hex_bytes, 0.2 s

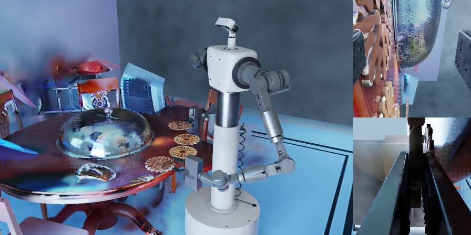R 81 851 2208, -38 0 -92, 0 100 1, 6. L -7 833 1554, -72 0 69, 1 -100 0, 56. Camera 882, 0 34 94, 100 0 0

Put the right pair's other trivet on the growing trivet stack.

7F57FF7FE800800800FFF8058077F9800800800664
